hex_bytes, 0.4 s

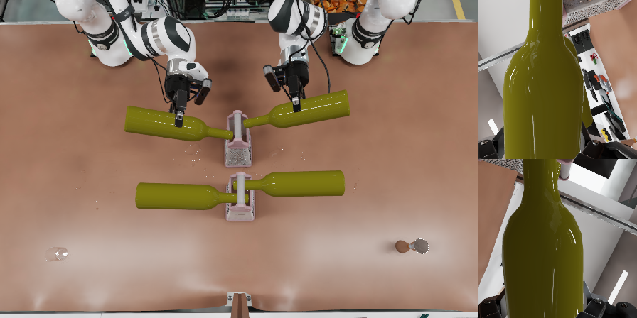R -189 781 341, 1 0 -100, 40 -91 0, 77. L 185 780 389, 2 1 -100, 40 91 1, 77. Camera 1061, 0 95 31, 100 0 0

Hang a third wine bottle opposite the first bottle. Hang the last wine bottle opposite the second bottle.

8917D280380080080099E87D83780280080080097C
